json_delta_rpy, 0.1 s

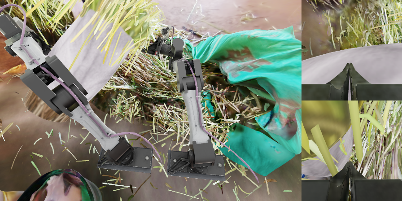R 559 133 177, 24 96 12, 49 -2 -87, 0. L 402 548 309, 68 40 -62, 66 -70 28, 0. Camera -85 2 842, 45 8 -89, 10 -99 -4

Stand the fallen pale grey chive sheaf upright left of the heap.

{"left": {"position": {"x": -8.3, "y": -8.7, "z": -0.6}, "rotation": {"roll": -0.6, "pitch": -0.1, "yaw": -0.1}}}
